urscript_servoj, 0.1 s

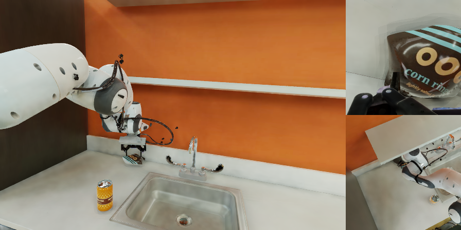R joints -8 64 20 -69 -23 144 -7, 805 99 50, 23 10 -97, -35 94 1, 80. Camera -82 -369 493, 95 26 -18, 27 -96 6
servoj([-0.1415, 1.1155, 0.3524, -1.2051, -0.3928, 2.5144, -0.1218])
rq_move(19)

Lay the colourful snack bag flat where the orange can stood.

servoj([-0.1206, 1.1613, 0.3420, -1.1504, -0.4004, 2.5113, -0.1221])
rq_move(21)
